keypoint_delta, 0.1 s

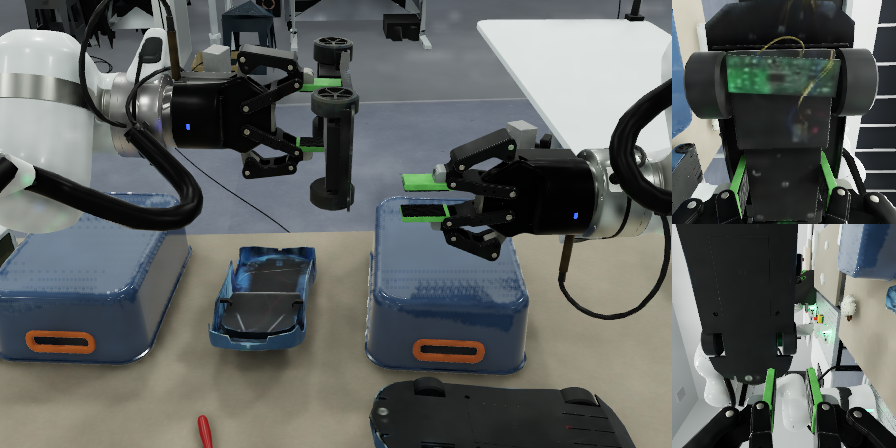R 77 313 567, -100 0 -3, 0 100 -1, 30. L -3 265 659, 100 3 2, 3 -100 0, 62. Camera 571, 0 52 86, 100 0 0

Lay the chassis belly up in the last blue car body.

R500500500500505500500496500 L504499500498535501503453502
